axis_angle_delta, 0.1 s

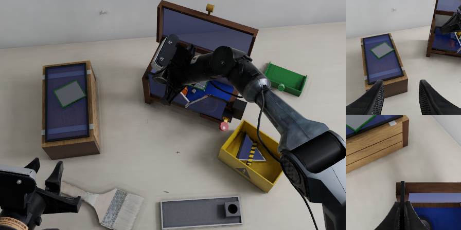R 507 4 146, 35 64 -69, 87 -50 -1, 4. L 258 227 282, 86 -23 -46, -28 -96 -2, 38. Camera 4 33 950, 44 -6 -89, -13 -99 0

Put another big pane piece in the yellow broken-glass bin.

right position: -0.4 -0.1 5.9; rotation: 0.74 -0.56 0.37 1.0; gripper: 0.0
left position: 0.0 0.0 0.0; gripper: 3.8
